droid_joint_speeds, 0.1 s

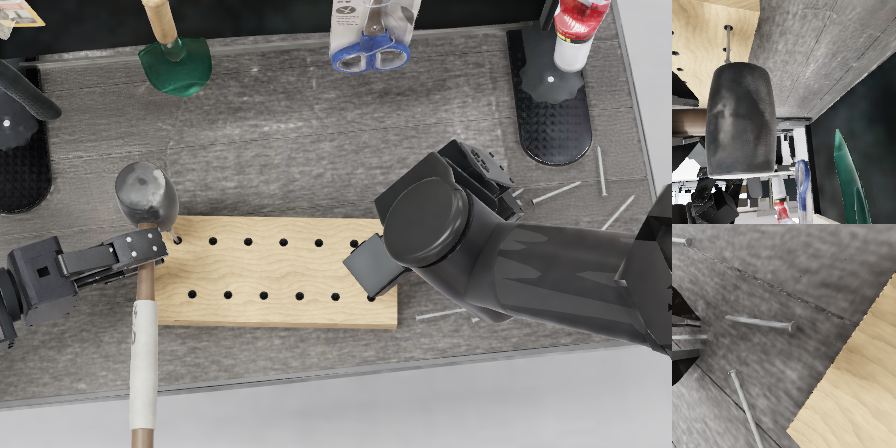R joints -64 -12 119 -58 12 39 54, 505 -202 18, 22 -42 -88, 88 47 0, 19. L joints -26 30 -21 -57 73 64 -37, 459 151 126, 29 -91 -29, -1 -31 95, 21. Camera 162 7 1112, 29 -3 -96, -11 -99 0

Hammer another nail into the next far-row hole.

[0.00, 0.00, 0.00, 0.00, 0.00, 0.00, 0.00, 0.85, 0.00, 0.00, 0.00, -0.01, 0.00, 0.00, 0.00, 1.00]
